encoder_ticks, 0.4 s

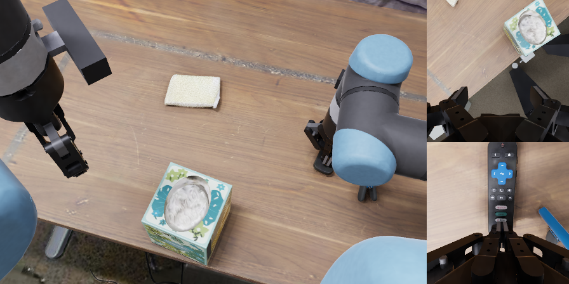R joints -181 -67 110 -133 -90 13, 550 -123 44, -1 0 -100, -23 -97 0, 1. L joints -205 -116 115 -90 -89 17, 338 244 311, 2 0 -100, -66 -75 -2, 85. Camera 150 -2 759, 46 13 -88, 26 -97 0
-9,1281,3304,539,1025,2191,1,-284,726,3358,1024,1033,2238,85

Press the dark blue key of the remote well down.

-9,1286,3309,528,1025,2192,0,-284,726,3358,1024,1033,2238,85
